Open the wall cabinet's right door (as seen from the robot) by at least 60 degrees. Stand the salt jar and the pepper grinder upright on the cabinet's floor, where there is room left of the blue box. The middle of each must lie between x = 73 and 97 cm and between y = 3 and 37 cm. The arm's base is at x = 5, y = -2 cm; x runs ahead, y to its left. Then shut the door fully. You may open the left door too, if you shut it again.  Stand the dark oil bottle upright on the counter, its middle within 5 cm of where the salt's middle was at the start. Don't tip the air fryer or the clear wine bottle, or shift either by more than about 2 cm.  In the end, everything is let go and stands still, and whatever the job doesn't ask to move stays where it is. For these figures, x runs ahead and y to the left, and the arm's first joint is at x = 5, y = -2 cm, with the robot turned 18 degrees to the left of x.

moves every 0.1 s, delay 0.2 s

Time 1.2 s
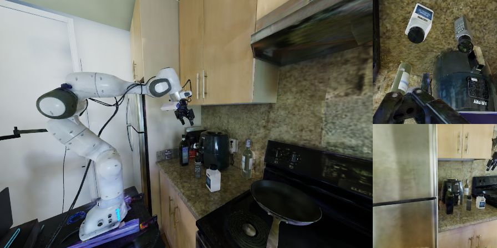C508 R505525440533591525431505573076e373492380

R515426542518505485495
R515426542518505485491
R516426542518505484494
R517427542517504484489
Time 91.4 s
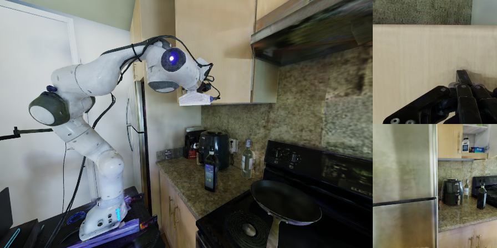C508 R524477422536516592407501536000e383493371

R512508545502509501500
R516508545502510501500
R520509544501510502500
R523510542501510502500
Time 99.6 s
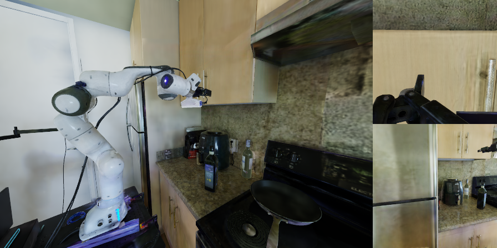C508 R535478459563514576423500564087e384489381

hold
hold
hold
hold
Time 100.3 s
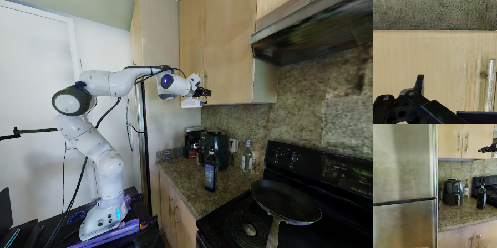C508 R535478459563514576423499564087e384489381

done
